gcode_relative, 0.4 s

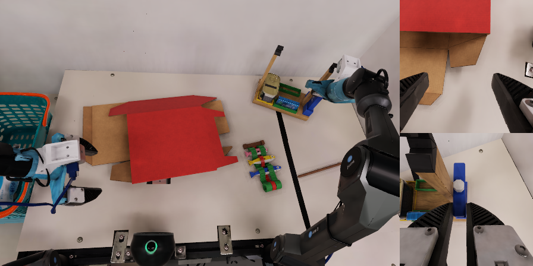R 457 -487 127, 52 -20 -83, -35 -93 1, 18. L 221 200 89, 16 -59 -79, -98 -19 -5, 92. Camera 2 -1 711, 47 -12 -88, -5 -99 10

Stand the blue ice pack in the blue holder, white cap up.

T1 G91 G1 X0.0 Y-0.3 Z-7.6 A0.0 B0.0 C0.0 S0.0
T2 G91 G1 X0.0 Y0.0 Z0.0 A0.0 B0.0 C0.0 S92.2
